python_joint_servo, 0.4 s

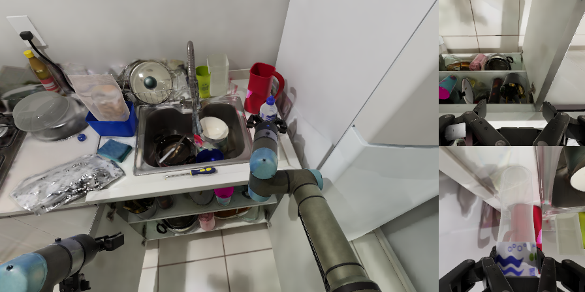R joints 84 -80 98 -180 -104 5, 730 -266 484, 89 -33 -31, 34 94 0, 60. L joints 71 -126 112 -103 -83 -14, 376 309 422, 45 -2 -89, 3 100 0, 88. Camera 164 -3 1106, 58 -8 -81, -14 -99 0
right.servo_j([1.469, -1.388, 1.707, -3.142, -1.816, 0.087])
right.gripper.move(0.060)
left.servo_j([1.246, -2.197, 1.960, -1.802, -1.451, -0.251])
left.gripper.move(0.088)

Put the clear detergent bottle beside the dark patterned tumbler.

right.servo_j([1.473, -1.398, 1.697, -3.123, -1.819, 0.088])
right.gripper.move(0.021)
